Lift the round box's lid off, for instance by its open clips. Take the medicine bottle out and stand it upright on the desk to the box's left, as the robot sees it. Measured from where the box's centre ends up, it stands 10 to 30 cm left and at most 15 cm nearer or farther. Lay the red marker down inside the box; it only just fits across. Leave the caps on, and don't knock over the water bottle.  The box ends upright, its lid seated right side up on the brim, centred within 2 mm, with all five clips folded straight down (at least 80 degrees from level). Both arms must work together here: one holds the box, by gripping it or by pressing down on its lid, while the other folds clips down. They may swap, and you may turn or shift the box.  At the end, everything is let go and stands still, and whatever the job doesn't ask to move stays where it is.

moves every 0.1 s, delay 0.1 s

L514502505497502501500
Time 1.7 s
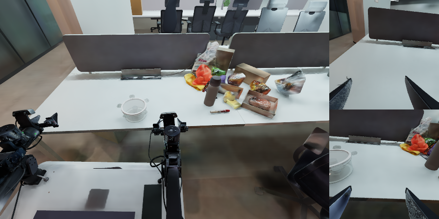C544 R505630370494518598600497506088 L348625371491508599599486510088

L528503510494504502500
L530499512494504502500
L528494512496502502500
L531495512496502502500
L532496511496503501500
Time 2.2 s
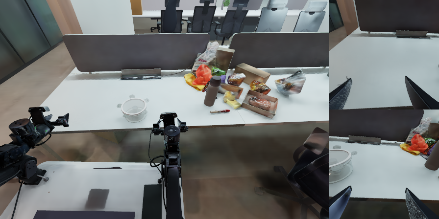C544 R505630370494518598600497506088 L362628375499521598600492503088

L532497509496503501468
L534498508495503501468
L531498507495503500480
L531499505495503500500
L534501504494503501500
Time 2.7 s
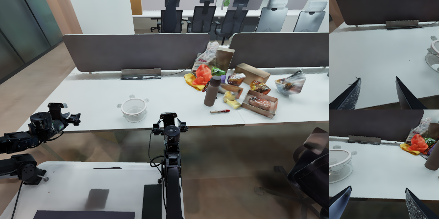C544 R505630370494518598600497506088 L378630378506531595600496496057

L532502503493503501500
L532503502493503501500
L534504501492504502500
L533505501492504502500
L532505501492503502500
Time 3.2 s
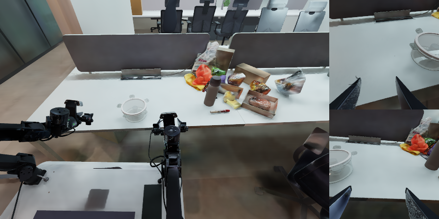C544 R505630370494518598600497506088 L395631379512542590599498488056

L534506501492503502500
L533505501493503502500
L533505501493504502500
L535505500492504502500
L534505500492505502500
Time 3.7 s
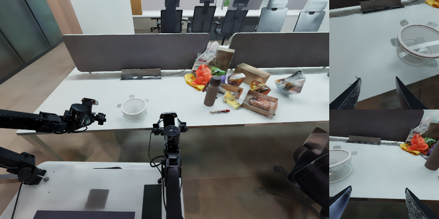C544 R505630370494518598600497506088 L411633380516553583598499482056

L533506500492505502500
L533507500492505502500
L531506499492504502500
L520504498494502502500
L515503499495502502500
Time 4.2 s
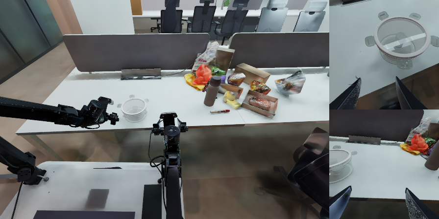C544 R505630370494518598600497506088 L427636381520563575597500474056

L515503500496502502500
L515503500496502501500
L513503499497502501500
L510502499497501501500
L509501499
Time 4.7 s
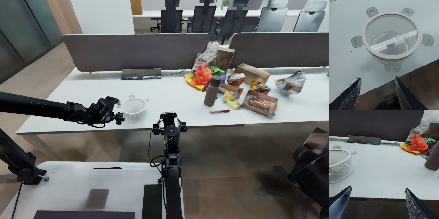C544 R505630370494518598600497506088 L434637381521567571596500471056

L507501499498501500500
L507501499498501501500
L507500500498501501500
L506500500
L503500499
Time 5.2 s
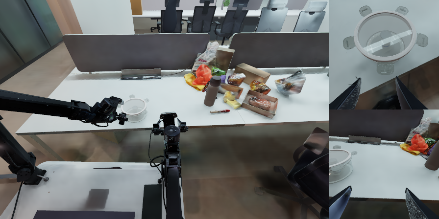C544 R505630370494518598600497506088 L438638381522569569595500470056

hold
hold
hold
hold
hold
hold
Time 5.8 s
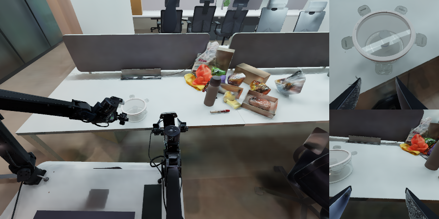C544 R505630370494518598600497506088 L438638381522570568595500470056

hold
L507509510499502500500
L515518520
L515517520500503500500
L509510514
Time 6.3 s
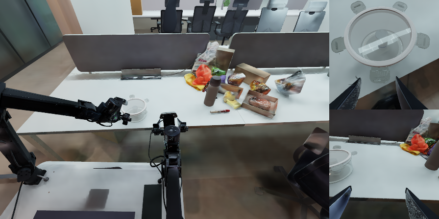C544 R505630370494518598600497506088 L441642384522571567595500468056

L507505511
L504503508
L502502505
L502499503
L501499502
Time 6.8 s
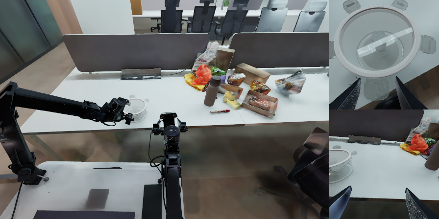C544 R505630370494518598600497506088 L443645388523571567594500467056

L501499502
L501499502
L500499501500500499464
L500500501500500499464
R492500509494496498466 L500500500500500500477
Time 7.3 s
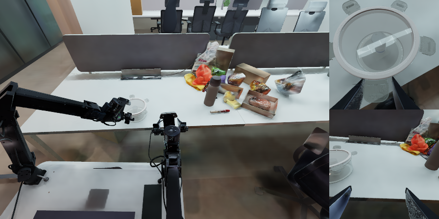C544 R505630370494518598600497506088 L444645388524570567594500467039

R484500518487493496466 L500500500500500500487
R480494524486490494479 L500500500500500500487
R480490525488490494500 L500500500500500500487
R479494524486490494500 L500491500504500499490
R478496523485490494500 L500482501509500497490
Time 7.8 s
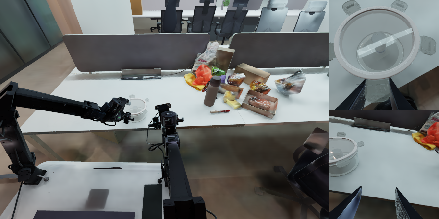C544 R498631378485541590598493519054 L444645388524570567594500467034

R480498521485490495500 L498468502513499495490
R481500519485490495500 L499458502515499494490
R485500513489493497500 L499465503511499496490
R484501513488492496500 L493474500508499497490
R482501517485491495500 L487480496505499499490
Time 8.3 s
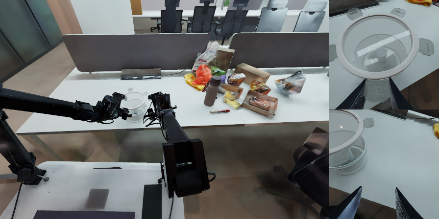C544 R489631388478562575594492534054 L443633388528557577594499466034

R480500519484490495500 L477480492504499499490
R481502517484490495500 L470481488
R486502510488492496500 L475488490
R486502509488493497500 L475490490
R486501510488493497500 L473491489
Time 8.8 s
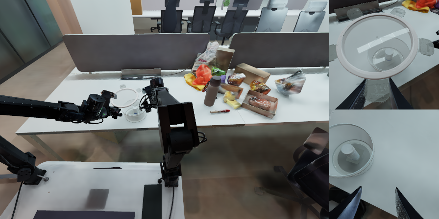C544 R482631397475579557588494547054 L433626384529554579594499466034

R486501510489493497500 L474490489
R492501503492495498500 L485494494
R493501502493496499500 L487497495
R492500503494496499500 L487497494
R492500504494496499500 L486495494
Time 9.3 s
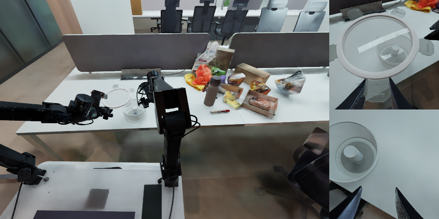C544 R478631402475586544584497554054 L424623380529554579594499467034

R493500502494496499500 L489496496
R494499501495497499500 L491498496
R494500501496497499500 L492498496
R495500501496497500500 L492498497
R495500501496497500500 L492498497
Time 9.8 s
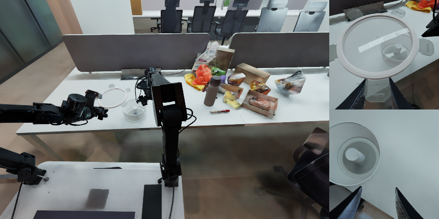C544 R475631404476590537582498557054 L420621378529554579594499467034

R495499500496498500500 L493498497
R497499499 L495499498
R498499498 L497500499
R498500498
R498500498
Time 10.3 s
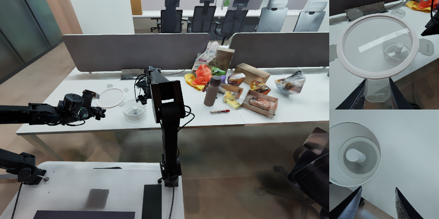C544 R475631405476591534581500558054 L418620377529554579594499467034

R498499498
R498499498
R498499499
hold
hold
hold
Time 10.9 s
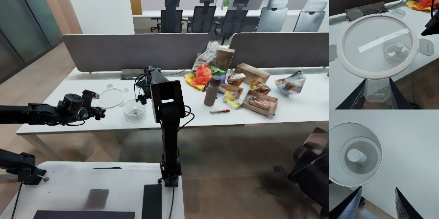C544 R474631405475591534581500559054 L418620377529554579594499467034

hold
R489502499 L486501503500502501490
R478503498 L471502506500503501490
R474504499 L468502507500504500490
R476503502 L470502506500506500490
R476503503 L469501506501507500490
R477503502 L470501506501506500490
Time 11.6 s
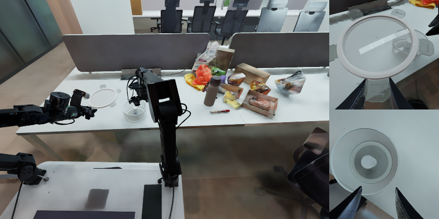C544 R463633403474591532580501561054 L403622379531555578593500463034

R482504503501502500492 L471501506501506500490
R487505505501502500492 L470502506501507500490
R489506505 L471502505501507500490
R490512508 L471503505500507500490
R491519511 L470503505500508500490
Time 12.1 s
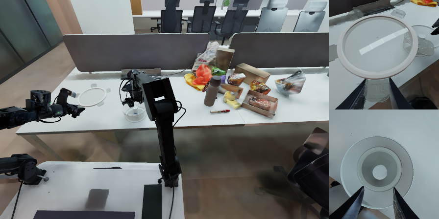C544 R455636403474591531579502561047 L386623383535554576591500458034

R493521512502502499500 L471502505500508500490
R496518509 L472502504500508500490
R498514507 L471502505500508500490
R500512506 L473500505501508500490
R500514506 L473499505502509500490
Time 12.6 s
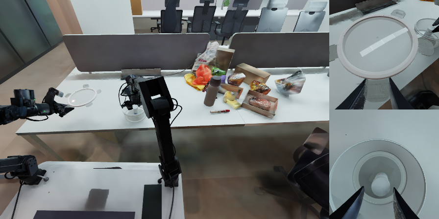C544 R452644406474591532580501561047 L369625385539556573588500453034

R499517506 L471500506502509499490
R500518506 L472500506502508499490
R500511504 L473500505501509499490
R501504503 L471499505501509499490
R502500502 L475499505501508499490
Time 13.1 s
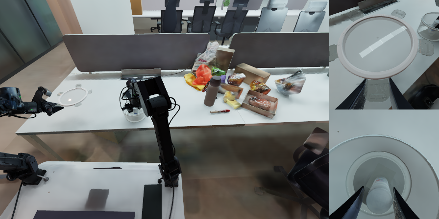C544 R451650408475591532580501561047 L353626389544556570585500447034

R502500502501502500471 L490499502502506498490
R502500502501502500471 L502497500502505498490
R502499502501501500483 L506496499502503497490
R502500501501501500486 L505497500501502497490
R502500501500501500487 L504496500501502497490
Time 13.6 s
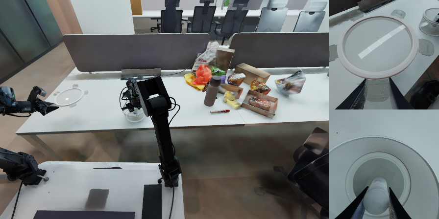C544 R451651408475591533580501560032 L347627389546556569582502443034

R502500501500501499487 L504496500501502497490
R501485500 L503497500500502497490
R501470499 L502499500
R500461499
R499458498
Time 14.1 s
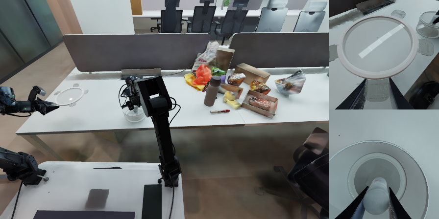C544 R451644409476591533581500559032 L348626389549554568581500442034

R498460496
R498464495
R491471493499497501490
R485478491499495500490
R473488488499491500490
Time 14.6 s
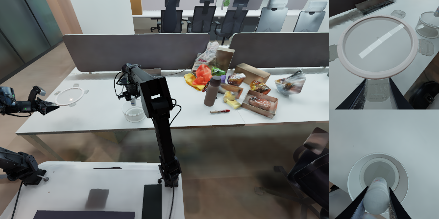C544 R450628408475591534580499560032 L348626389550554568581499441034

R464496487499489500490
R464502486499489500490
R463501486499489500490
R462499487499488501490
R462501487499488500490
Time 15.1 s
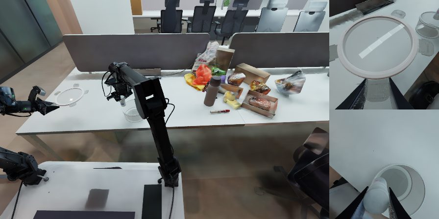C544 R434626403471591530571499571032 L348626389550554568581499441034

R464503486499488500490
R464503486499489500490
R467508488499490501490
R471513489499491501490
R476524492499494501490
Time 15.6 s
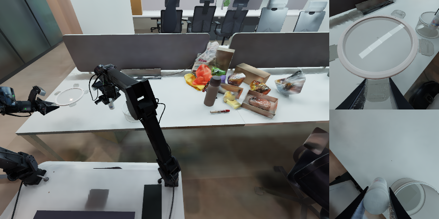C544 R419628398467591524559499581032 L348626389550554568581499441034

R479530494500497501490
R482531495
R484533497
R485534498
R487529499
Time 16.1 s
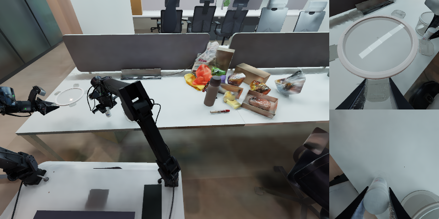C544 R411642395467592523556500583032 L348626389550554568581499441034

R491520499
R495513500
R497509500
R497507500
R497503500
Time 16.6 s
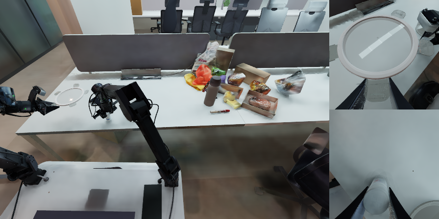C544 R409651395466591523556499583032 L348626389550554568581499441034

R498502499
R499501499500499501517
R498501499500499501517
R502486497500499501512
R506475494
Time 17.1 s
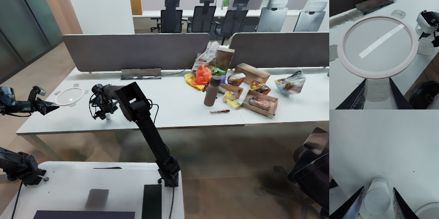C544 R409651395466591523556499583047 L348626389550554568581499441034

R507469493
R504477496
R505485496
R507487495
R507485496
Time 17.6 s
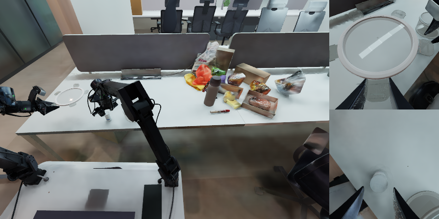C544 R412643393466591524556499583047 L348626389550554568581499441034

R505485496
R504488497
R503489496
R503489497
R503489497
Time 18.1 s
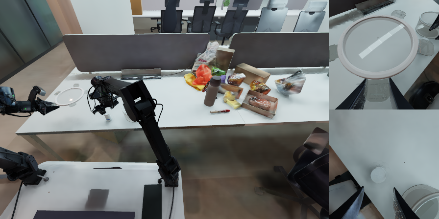C544 R414638392466591523556499583047 L348626389550554568581499441034

R503490497
R502492498
R500494498
R500496498
R499497498
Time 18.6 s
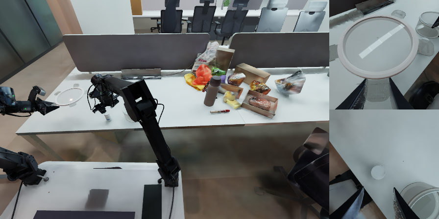C544 R415636392466591523556500583047 L348626389550554568581499441034

R499496498
R499496499
R500497499
hold
hold
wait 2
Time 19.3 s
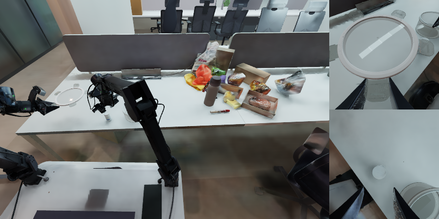C544 R415635392465591523555500583047 L348626389550554568581499441034

R515499498
R530498497
R537495497
R523496502
R522499502501498499500
R527502500502496498500
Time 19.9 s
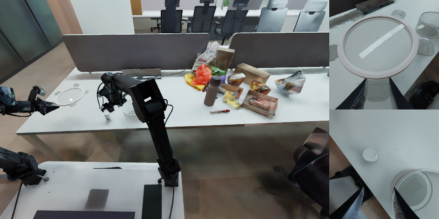C544 R427633391466591523556500583047 L348626389550554568581499441034

R531501500502497497500
R533500503503497497500
R534502503503496497500
R534503502502496497500
R534502503503496497500
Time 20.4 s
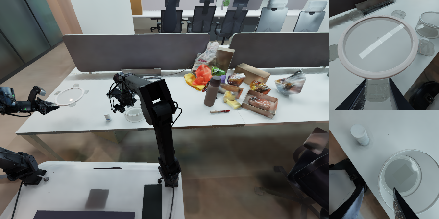C544 R443633391468592524552495586047 L348626389550554568581499441034

R536502503503495497500
R535502503503495497500
R534503502502495497500
R536503502502496497500
R534503502502496497500
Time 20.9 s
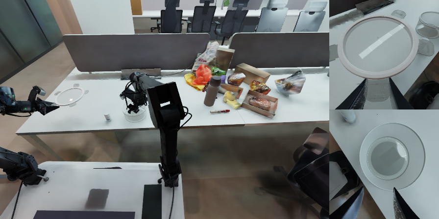C544 R461634393471592527547489588047 L348626389550554568581499441034

R534503501502495497500
R536504501502495497500
R534503500502495497500
R535503501502495497500
R536504501501495497500
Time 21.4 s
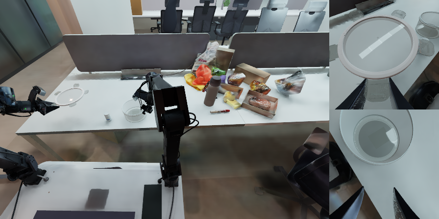C544 R478634394474592529542483589047 L348626389550554568581499441033

R534504500501495497500
R535504500501495497500
R535504500501495497500
R533504500501495497500
R534504500501495497500
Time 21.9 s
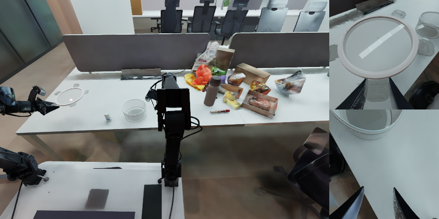C544 R496634395477592532536478591047 L348626389550554568581499441033

R535504500501495497500
R534505500501495498500
R534505501501495498488
R535504502501494498488
R533504502501495497493
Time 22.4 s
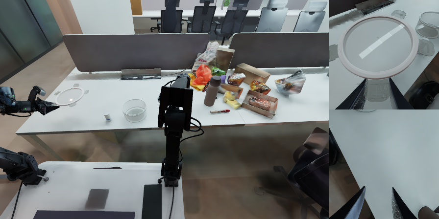C544 R513635396480592534530473591040 L348626389550554568581499441033

R533504501501495497500
R535504502502495498500
R534504502502495498500
R534504502501495498500
R534504502501495498500
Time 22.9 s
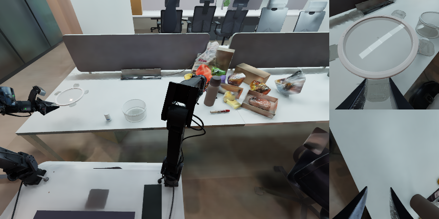C544 R531635397483592536524468592036 L348626389550554568581499441033

R533505502501495498500
R533505501501495498500
R534504502502495499500
R533504501502495499500
R533505502501495499500
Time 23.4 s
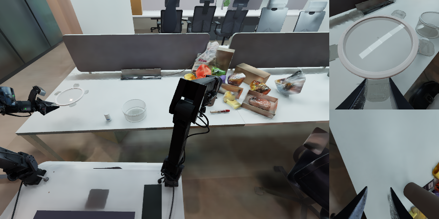C544 R548636399485591539517463592036 L348626389550554568581499441033

R534505502501495498500
R533505501501496498500
R533505501501496499500
R534505502502496499500
R533505502502496499500
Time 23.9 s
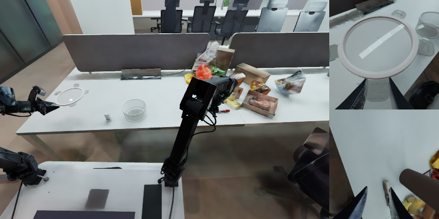C544 R566637400488590542510459591036 L348626389550554568581499441033

R533505501501496499500
R532505502501495499500
R529506501501496499500
R518505500501497500500
R513505500
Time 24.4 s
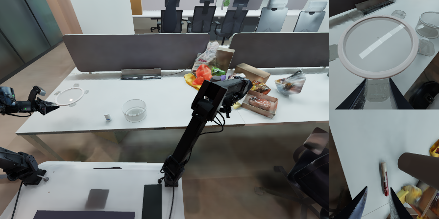C544 R582637401490589544503456590036 L348626389550554568581499441033

R513504501500498501500
R513505500500498501500
R510505499
R507505500500498501500
R506505500
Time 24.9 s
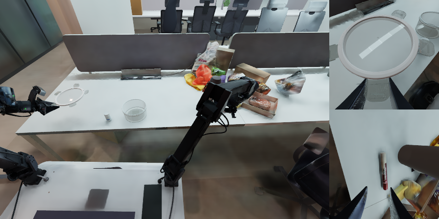C544 R589638402490589545500455589036 L348626389550554568581499441033

R506505500
R506504500
R505504500500499502500
R503505500
R501505499
